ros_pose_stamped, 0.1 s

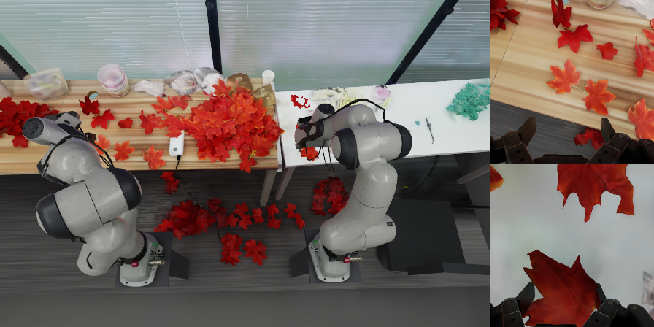R 507 -380 13, -1 0 -100, 25 -97 0, 79. L 420 658 248, 37 10 -93, 26 -97 0, 87. Camera -175 -14 1323, 41 -3 -91, -2 -100 2
right_pose: {position: {x: 0.5067, y: -0.3804, z: 0.0134}, orientation: {x: -0.992, y: -0.126, z: 0.003, w: 0.001}}
right_gripper: {position: 0.0792}
left_pose: {position: {x: 0.4200, y: 0.6578, z: 0.2480}, orientation: {x: -0.973, y: -0.128, z: -0.192, w: 0.025}}
left_gripper: {position: 0.0872}

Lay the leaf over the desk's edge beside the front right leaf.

right_pose: {position: {x: 0.5109, y: -0.3797, z: 0.0079}, orientation: {x: -0.992, y: -0.126, z: -0.002, w: -0.001}}
right_gripper: {position: 0.0619}
left_pose: {position: {x: 0.4201, y: 0.6578, z: 0.2480}, orientation: {x: -0.973, y: -0.127, z: -0.192, w: 0.024}}
left_gripper: {position: 0.0878}
